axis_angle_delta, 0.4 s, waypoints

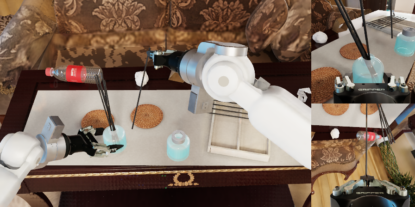R 714 30 331, 76 52 -40, -41 85 32, 2. L 673 144 34, 51 -70 -50, -81 -58 0, 68. Camera 8 -3 886, 69 2 -72, 1 -100 -2

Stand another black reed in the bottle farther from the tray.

right position: -2.3 10.7 0.7; rotation: -0.65 -0.42 0.63 19.1; gripper: 0.0
left position: 0.0 0.0 0.0; rotation: 0.15 0.90 0.42 0.1; gripper: 5.8
